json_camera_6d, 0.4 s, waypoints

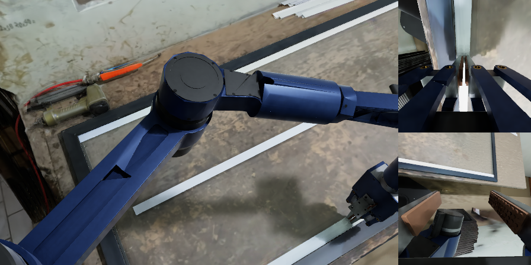R 770 71 434, 0 -2 100, 84 -55 -1, 75. L 349 188 721, 4 55 84, -47 -73 50, 3. Camera 754, -4 -54 -84
{"right": {"position": [0.770, 0.071, 0.434], "rotation": [-0.549, -0.835, -0.016, 0.836, -0.549, -0.008], "gripper": 0.075}, "left": {"position": [0.349, 0.188, 0.721], "rotation": [-0.879, 0.414, -0.234, -0.475, -0.728, 0.495], "gripper": 0.003}}

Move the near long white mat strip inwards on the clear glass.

{"right": {"position": [0.771, 0.069, 0.434], "rotation": [-0.549, -0.836, -0.016, 0.836, -0.548, -0.007], "gripper": 0.075}, "left": {"position": [0.349, 0.192, 0.726], "rotation": [-0.881, 0.411, -0.232, -0.471, -0.732, 0.492], "gripper": 0.004}}
